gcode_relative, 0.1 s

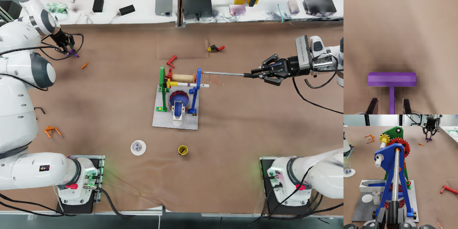R 373 -298 321, 9 87 -48, 100 -9 2, 16. L 740 698 35, -3 -1 -100, 89 -46 -2, 31. Camera -10 28 930, 33 2 -94, 0 -100 -3

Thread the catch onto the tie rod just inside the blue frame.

T1 G91 G1 X0.0 Y0.0 Z0.0 A0.0 B0.0 C0.0 S0.3
T2 G91 G1 X-0.3 Y0.3 Z-2.3 A0.0 B0.0 C0.0 S30.0
